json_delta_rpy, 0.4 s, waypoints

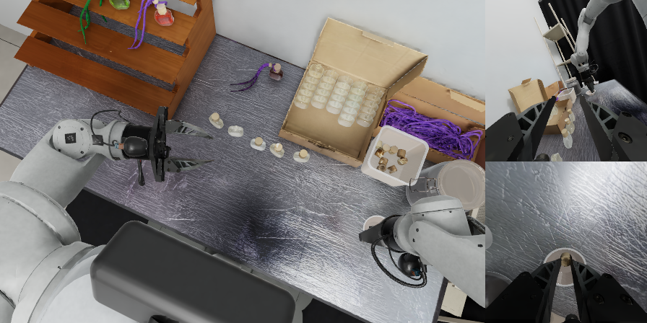R 258 -301 18, 0 0 -100, -50 87 0, 18. L 249 116 190, 32 -95 6, -87 -32 -38, 47. Camera 115 -17 823, 21 10 -97, 41 -91 0

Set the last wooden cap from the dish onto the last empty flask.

{"right": {"position": {"x": 0.2, "y": 0.2, "z": 38.1}, "grip": 0.14}, "left": {"position": {"x": 0.0, "y": -0.2, "z": 0.2}, "grip": 0.58}}
